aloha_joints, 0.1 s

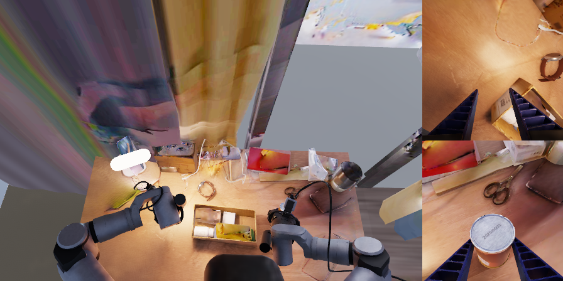R joints -54 -57 85 -113 -11 76 24, 401 -262 59, 63 -25 -74, -36 -93 2, 56. L joints -57 60 -59 -114 59 82 -21, 370 198 125, 22 7 -97, 69 -72 10, 52. Camera 72 35 1328, 46 1 -89, 3 -100 0
[-0.992, 1.054, -1.034, -1.983, 1.024, 1.439, -0.374, 0.50, -0.942, -0.996, 1.487, -1.980, -0.188, 1.331, 0.418, 0.54]

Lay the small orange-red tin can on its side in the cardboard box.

[-0.992, 1.054, -1.034, -1.983, 1.024, 1.439, -0.374, 0.49, -0.995, -0.995, 1.410, -1.953, -0.408, 1.339, 0.385, 0.15]
